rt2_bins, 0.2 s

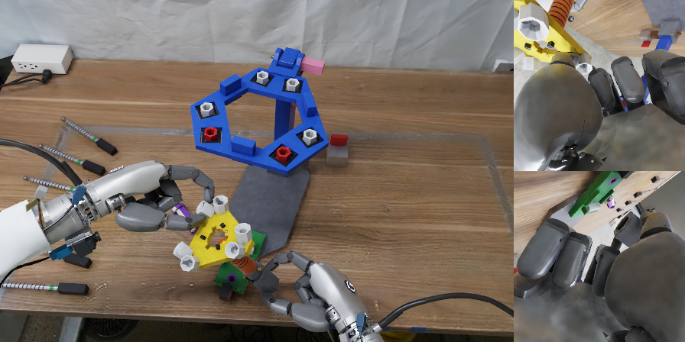R 335 1 112, 21 87 -44, -98 18 -12, 35, tips -32 -144 235, -30 -192 238, -7 -141 131, 15 -145 126, 32 -144 124. L 376 103 271, -9 -82 -56, 98 -19 11, 19, tips -46 147 235, -46 174 236, -18 134 146, 1 139 144, 16 150 121. Camera 2 10 853, 61 3 -79, 5 -100 1

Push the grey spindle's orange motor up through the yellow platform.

0 128 128 128 128 128 128 255 128 128 128 128 128 128 128 128 128 128 128 128 128 128 128 128 127 126 128 127 133 255 128 128 128 128 128 128 128 128 128 128 128 128 128 128 128
